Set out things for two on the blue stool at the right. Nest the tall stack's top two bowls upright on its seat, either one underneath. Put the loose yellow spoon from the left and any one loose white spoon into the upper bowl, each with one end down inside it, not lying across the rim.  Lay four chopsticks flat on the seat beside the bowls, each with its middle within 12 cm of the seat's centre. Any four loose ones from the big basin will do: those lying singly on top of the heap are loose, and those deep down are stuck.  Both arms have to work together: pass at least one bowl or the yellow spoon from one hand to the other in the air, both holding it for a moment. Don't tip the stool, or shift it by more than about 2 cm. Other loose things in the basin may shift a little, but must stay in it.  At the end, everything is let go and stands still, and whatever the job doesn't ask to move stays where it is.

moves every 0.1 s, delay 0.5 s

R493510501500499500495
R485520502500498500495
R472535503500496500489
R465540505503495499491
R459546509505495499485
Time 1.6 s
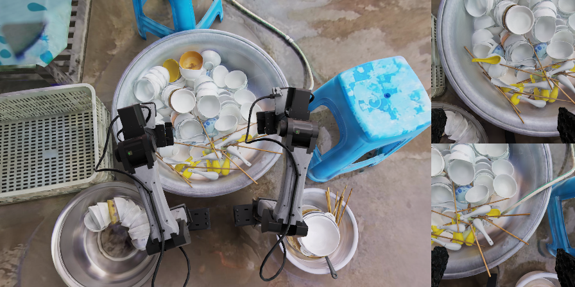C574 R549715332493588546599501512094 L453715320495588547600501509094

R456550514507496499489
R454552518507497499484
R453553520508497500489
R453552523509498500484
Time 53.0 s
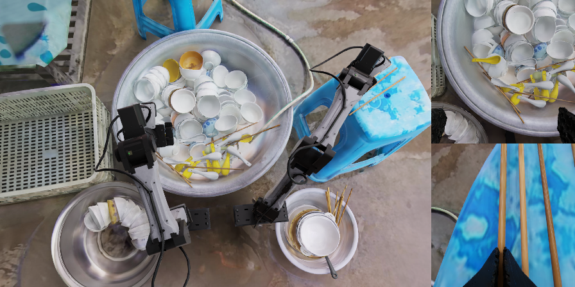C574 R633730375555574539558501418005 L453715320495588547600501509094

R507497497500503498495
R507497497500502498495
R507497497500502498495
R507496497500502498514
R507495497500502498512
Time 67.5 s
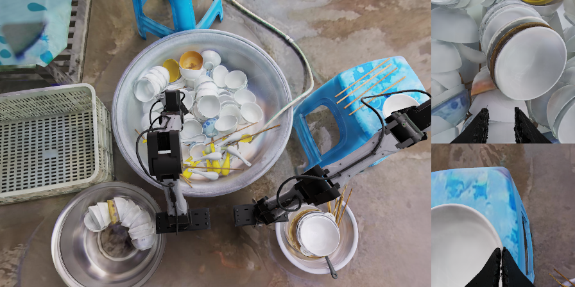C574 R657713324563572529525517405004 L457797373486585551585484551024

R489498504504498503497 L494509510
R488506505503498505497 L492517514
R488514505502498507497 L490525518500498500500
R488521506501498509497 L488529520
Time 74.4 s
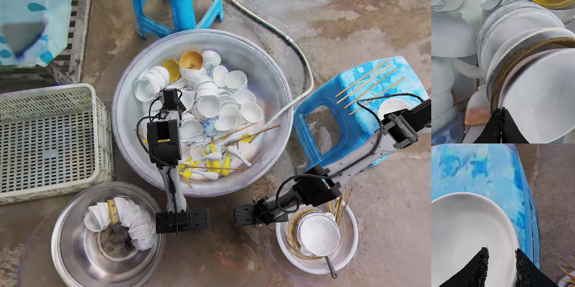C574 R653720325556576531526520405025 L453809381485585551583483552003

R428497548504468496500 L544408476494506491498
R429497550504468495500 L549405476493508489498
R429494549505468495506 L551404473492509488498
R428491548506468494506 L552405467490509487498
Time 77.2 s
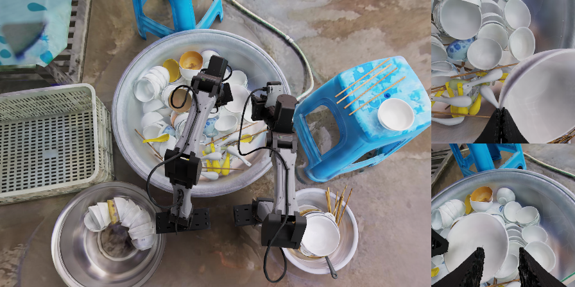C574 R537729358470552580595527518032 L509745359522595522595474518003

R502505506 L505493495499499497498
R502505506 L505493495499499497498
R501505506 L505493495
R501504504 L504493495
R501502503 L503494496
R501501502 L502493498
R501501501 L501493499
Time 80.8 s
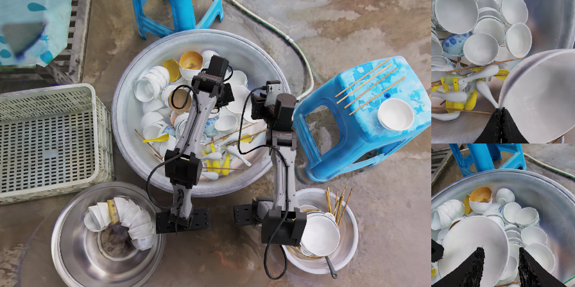C574 R538731360470552580595527518032 L510744358524595520594472519003

R496504514504502501500
R497501509503502501500
R498498506
R499497504
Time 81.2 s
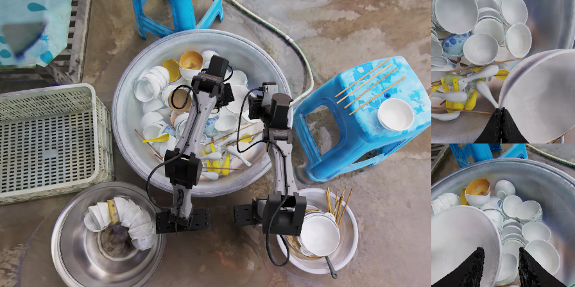C574 R536743364468554578594528519032 L510744358524595520594472519003

R499498503
R500499502500502501467
R500500502500502501467
R501501501499502500487
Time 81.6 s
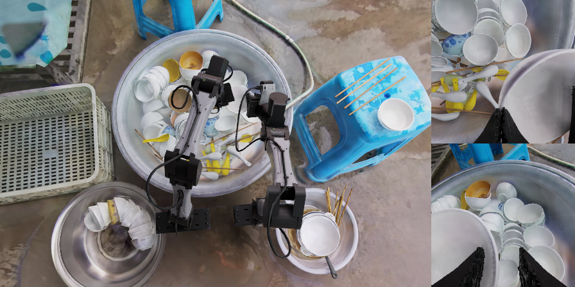C574 R535745367467552579594529520032 L510743358524595521594472519003

R502502501499502499494 L498501501
R502502501499502499494 L498501501
R502502501499502499494 L498501501
R502502500 L498501501
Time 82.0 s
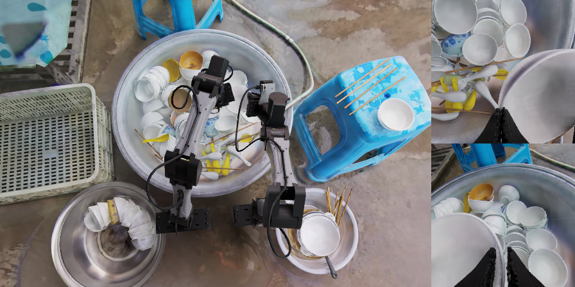C574 R534744368466550579593530521010 L511743358524595521594472520003

R502502501 L498501501
R502502501 L498501501
R502502501 L498501501
R503502501
R503502501
R502502500
R502501500
R502502500
R502501500
R502501500
R502501500
R501501500
R502501500 L500501500500501501524
R501502500 L500501500500501501524
L500501500499499501517
R501497500 L499503499498498500500
R500495501 L499504499497497500500
R500494501 L499504499497496500500
R500494501 L497495497497496500500
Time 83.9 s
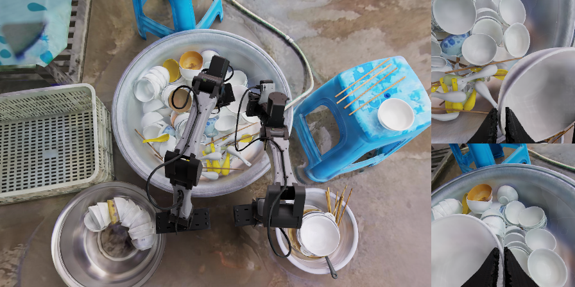C574 R534745368467551580594529520007 L511743358524595521594472518017

R500494501 L494486495497495500500
R506485501502503500494 L486471489497495501500
R513476501502505501494 L478463481495495502500
R525457501503510501494 L460465470494494504507
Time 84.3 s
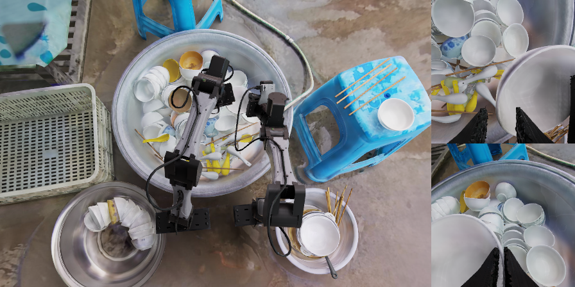C574 R535746368468552579594529518007 L511742358525594522595472515026

R535435502506514501494 L446472460492493506507
R548410504509519501494 L431488452492492509513
R554395502511521501494 L424497449494492510510
R557394497510522502494 L420507449495492512515
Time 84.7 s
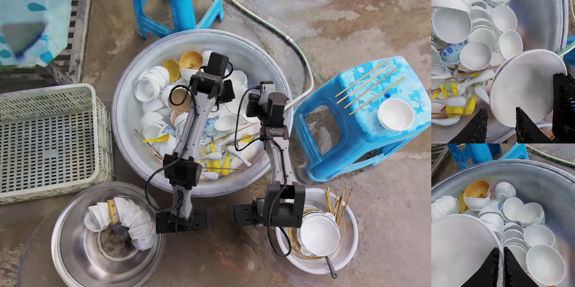C574 R535747367468553578594529518007 L510734359526593527594469513026

R558402491508523502494 L419510455497493513510
R562414484505525503494 L420512462498494513514
R565422480504526503494 L420511465499495513510
R572434476504528503494 L420510467500495513515
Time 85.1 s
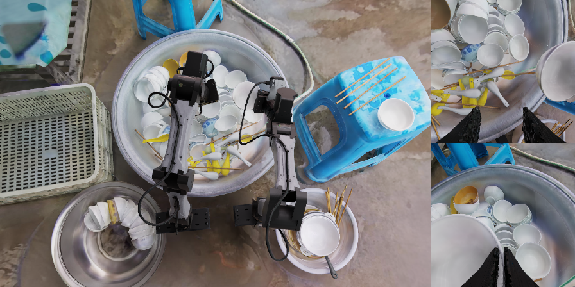C574 R545736368478554581595529506007 L494721350523592531595471516040

R576445475503529503494 L421509466501496513510
R580459471503530504494 L423508466501496512514
R581463469503530503494 L424508467501497511509
R582468465505531502494 L433508472500499509512
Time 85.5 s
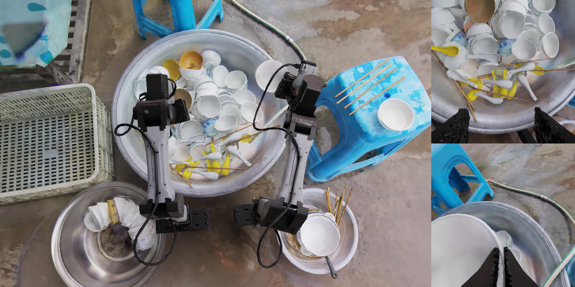C574 R563708368497547588595529488007 L468720335512593534595480522058

R583469463506531501494 L441509476500500506507
R583471461507531500494 L453509482500501504508
R584471461508530499494 L460509485500501502505
R583470461509530497494 L467511490500501500506
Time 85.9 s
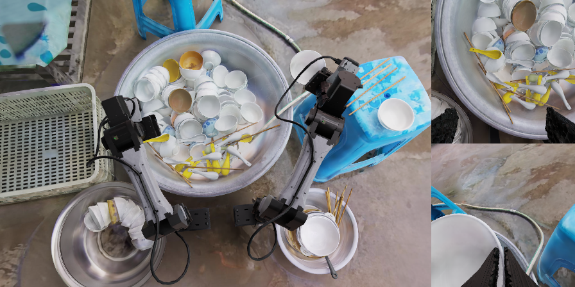C574 R588693362521545587587531462007 L442719323496592540595491529077

R582468460509530497494 L470512492500500499500
R576474460507529498494 L479513498499499497500
R570480460506528499494 L487514503499499495500
R550499461501522503494 L493515507498499493500
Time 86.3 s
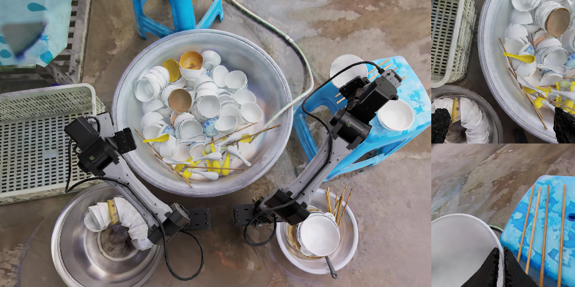C574 R616691351546546576571533437007 L422718313485589543595501531089

R535514463498518507494 L494515506498497493500
R521519468496513508494 L494516505498496492500
R514518473497511508494 L494515505498496492500
R510510478498508506494 L494515505498496492500
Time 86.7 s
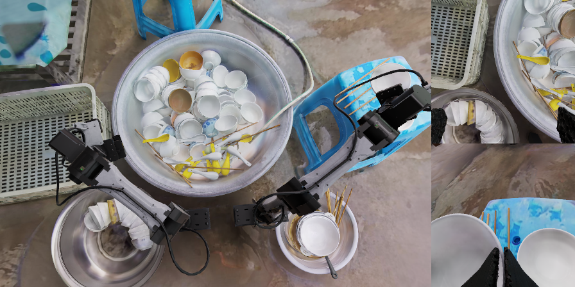C574 R642690340565546561550534420007 L414717309481587545595506530093

R508505481499507504494 L494515504497496493500
R507498486500506502494 L494515504497495493500
R505491490502505499494 L494515504497495492500
R504486492503505497494 L494515504497495492500
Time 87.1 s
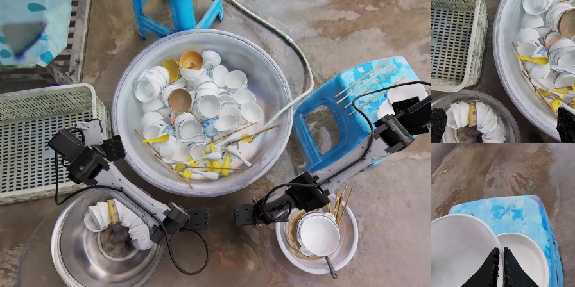C574 R654699330569556547534533412007 L414717309481587546596506528093

R504482492503504496494 L494515504497495493500
R504482492504504496494 L494515504497495493500
R504482493504504496494 L494515504497495493500
R504482493504504496494 L494515504497495493500
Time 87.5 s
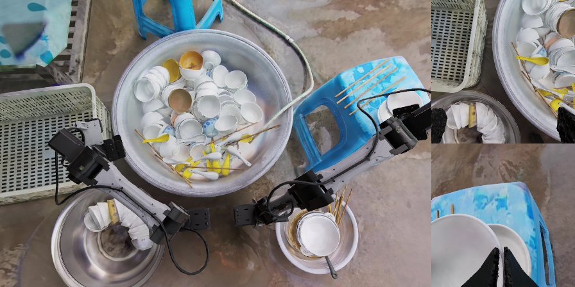C574 R655706327566563542528531409007 L414717309481587546596506527093

R504482493504504496494 L494515504497495493500
R504482493503504496494 L495513503498495493500
R504482493504504496494 L497508501499496495500
R504482493503504496494 L499503500500497497500
R503482494503504496494 L500501499500497498500
R503482494503503496494 L500501499500497498500
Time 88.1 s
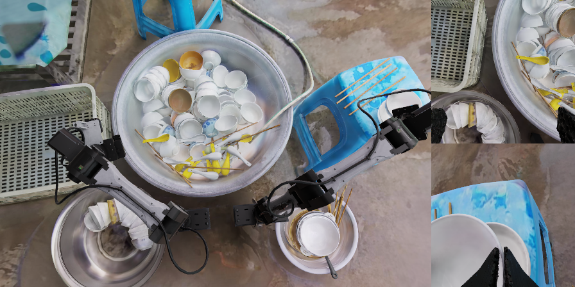C574 R655707327565563542528531409007 L414718310482587545596505527093

R503482494503503496494 L500501499500498498500
R503482495503503496494
R504491494502503497494
R504499493501503498494
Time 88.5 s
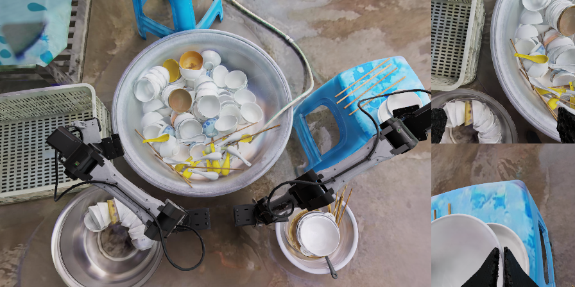C574 R656707326566563541527531409007 L413721310485589544596502529093

R505510492500502499494
R506518492498502500494
R506511493
R507500495502501495494
R507495495502501494494
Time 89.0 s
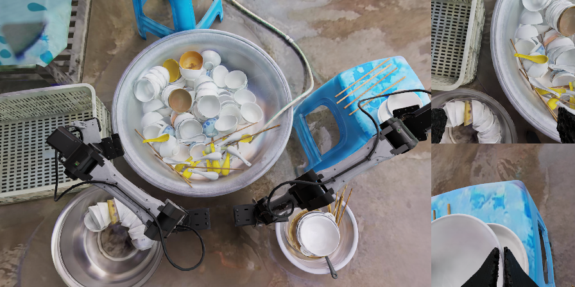C574 R656707326566563541527531409007 L413721310485589544596502529093

R503497494502501495494
R501496493501501496494
R501496494501501497494
R501496493
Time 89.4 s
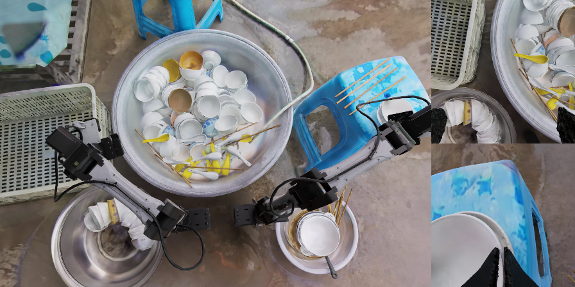C574 R657717325562569538524529407007 L412721310485589543595501530093

R500496493
R500496494
R500496494
R500496493
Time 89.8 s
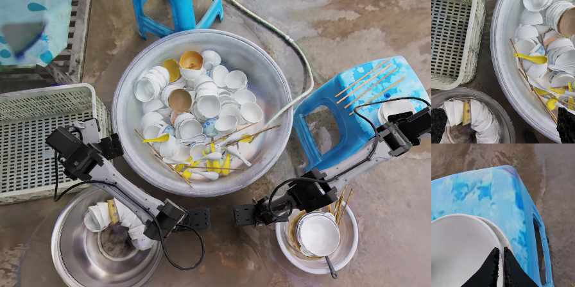C574 R658718325565566539525530408007 L412721310485589544595501531093

R500496493
R500496493
R500496493
R500496493
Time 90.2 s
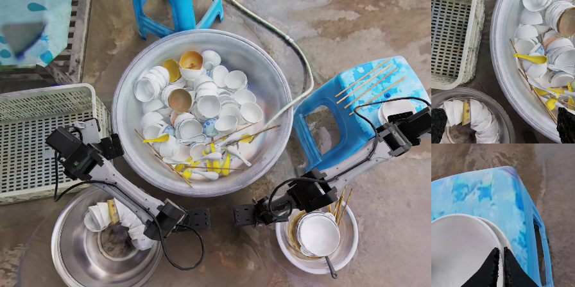C574 R658718325565565539525530408007 L413721310485589544595501531093

R500496494
R500496494
R500496494
R499496495
R499496495
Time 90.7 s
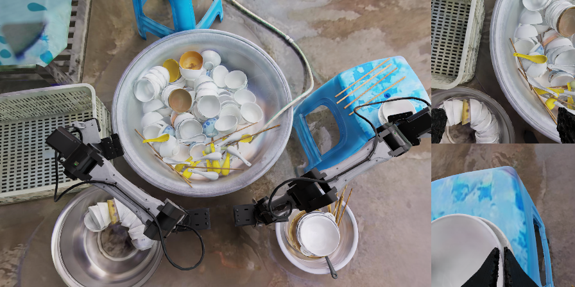C574 R658718325565565539525530408007 L413721310485589543595501531093

R499496495
R499497496
R499496496
R499496496499501499518
R499496496499501499518
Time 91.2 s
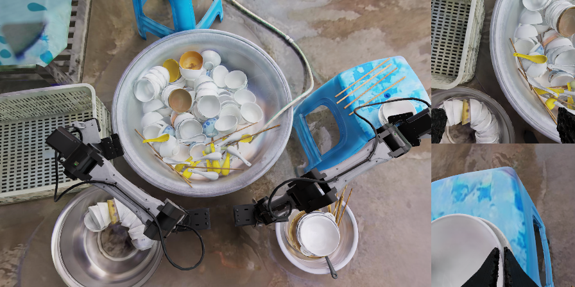C574 R658718325565565539525531408007 L413721310485589543595501531093

R499497496499501499514
R498499496
R497499498
R497497500
R497496500
R497496500
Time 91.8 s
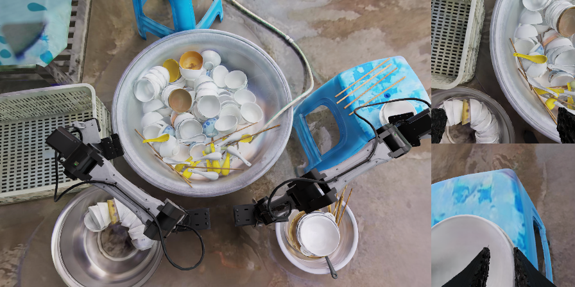C574 R658717324566564540525531408023 L413721310485589543595501531093

R497496500
R497496500
R497496500
R496496501
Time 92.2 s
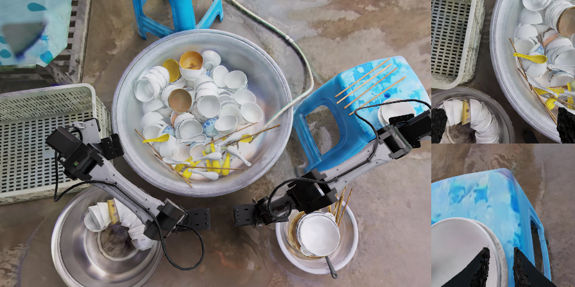C574 R659718323566565539524531408023 L413721310485589543595501531093

R496496501
R497497501
R497498500
R497499501
R497499501
R497499501
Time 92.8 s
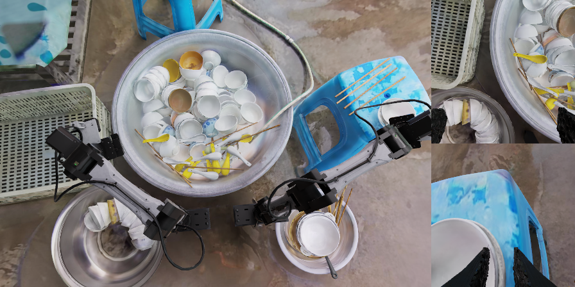C574 R659718323566564538524530408023 L413721310485589543595501531093

R497499501
R497499501
R498499501
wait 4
R495490499501499498500
R491481496502499496500
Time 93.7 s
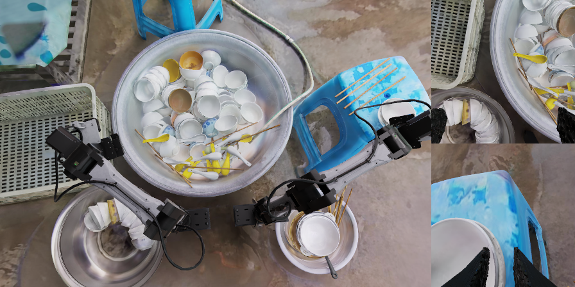C574 R658717323566564538524530408023 L413721310485589543595501531093

R481465493504498493500
R472454491505497491500
R454461501503489492500
R439474513500481494500
R426496531494472498505
R420509543491466501505
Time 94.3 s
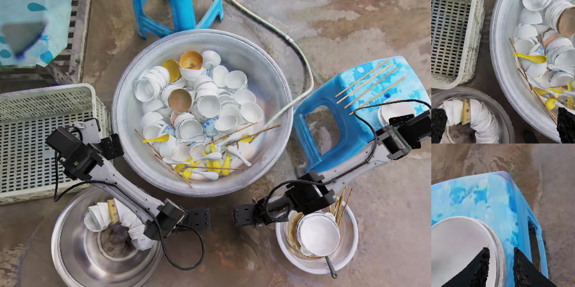C574 R657714322568563538525530408023 L413721310485589543595501531093

R418517548489462503505
R417520547488461503500
R416520545487461503500
R413519543487461502500
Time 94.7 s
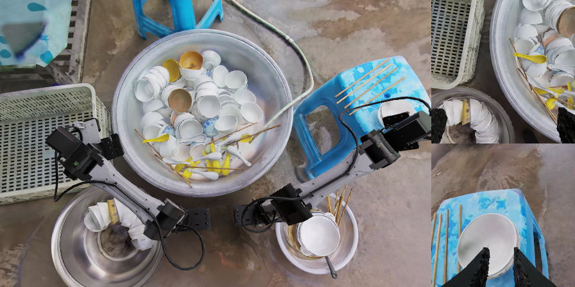C574 R642697320572552546536529411024 L413721310485589543595501531093

R412520538487462501505
R411516534489462500505
R411517528491462498500
R411518523492463497500
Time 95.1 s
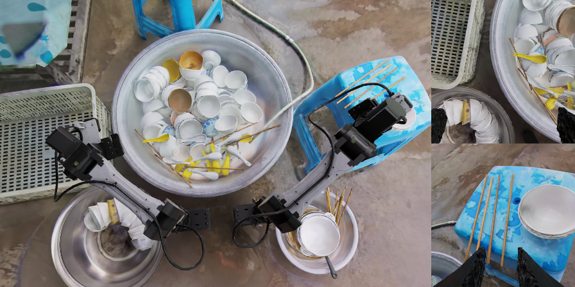C574 R617696335554556564566520427030 L413721310485589543595501531093

R412525517492464496500
R412535512491464496500
R415546506490466495500
R418549503491467494500
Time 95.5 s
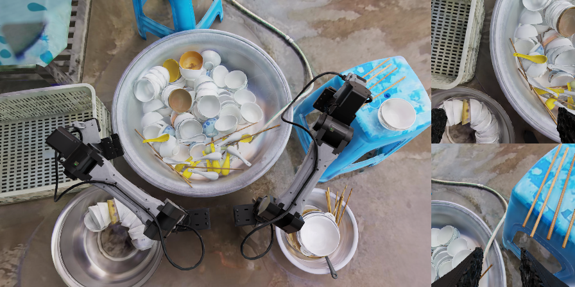C574 R590701348527565571589511456034 L413721310485589543595501531093

R421548501494468492500
R424544502498470491500
R425543502499471491500
R426543503500472491500
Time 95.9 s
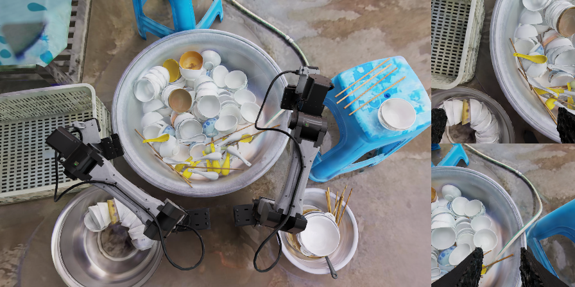C574 R561707353504570572600503492034 L413721310485589543595501531093

R427544504500472491500
R427549505499472491500
R426555506497472490500
R425559505496472490500
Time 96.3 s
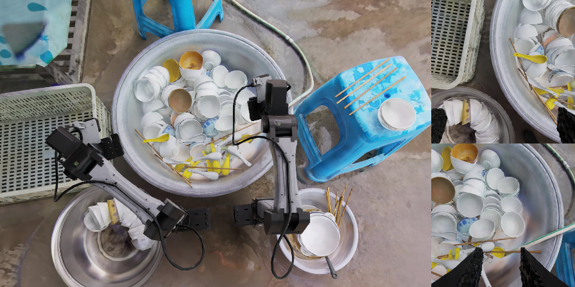C574 R533723351485577561596497528034 L413721310485589543595501531093

R424558503496472490500
R423558501496472490500
R422555501497472490500
R420549503498471491500
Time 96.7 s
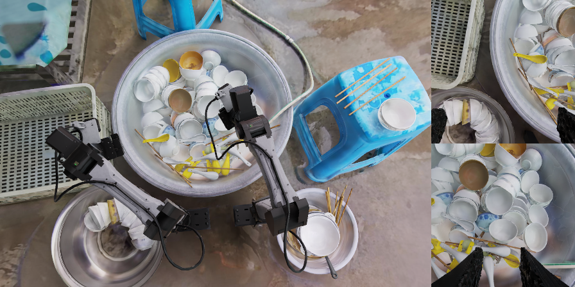C574 R509734349473580554581489557034 L413721310485589543595501531093

R419546503499471492500
R420548501498471492500
R421553497496470492500
R423557493494470490500
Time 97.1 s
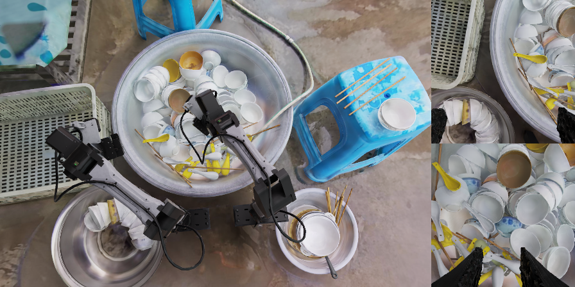C574 R485752347468587538558486580034 L413721310485589543595501531093

R433564489493472489500
R442571484491474489500
R459576481490480490500
R471578482489485491500
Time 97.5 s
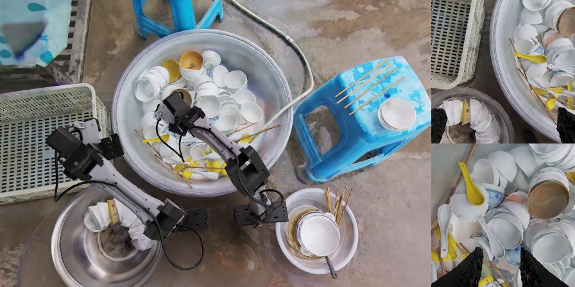C574 R459765348466590528530482594034 L413721310485589543595501531093

R484572483490490493500
R489565485491493495500
R493554485491495497500
R491545488493497499500
